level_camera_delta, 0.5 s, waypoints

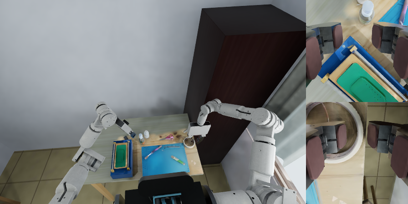R 315 1248 658, 0 100 0, 100 0 4, 44. L -207 1049 637, 20 96 22, 74 0 -67, 58. Camera 1257, -2 74 68, 100 3 0

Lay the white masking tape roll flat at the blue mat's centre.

R500500500500500500477 L500500500500500500502
